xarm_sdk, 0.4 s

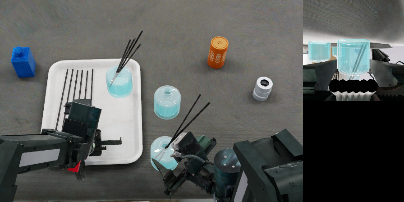R 406 -38 48, 63 73 -26, -76 65 -2, 68. L 446 149 17, 53 2 -85, -5 100 0, 2. Camera -3 -9 879, 55 1 -83, 1 -100 0
right.set_servo_cartesian([405.5, -38.2, 47.7, -175.2, 74.8, -125.9])
right.set_gripper_position(657)
left.set_servo_cartesian([446.0, 149.2, 16.7, -179.9, 31.7, -177.2])
left.set_gripper_position(20)

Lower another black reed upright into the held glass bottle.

right.set_servo_cartesian([403.6, -39.4, 41.0, -178.1, 73.5, -129.1])
right.set_gripper_position(530)
left.set_servo_cartesian([437.9, 147.8, 45.9, -176.7, 27.7, -172.5])
left.set_gripper_position(0)
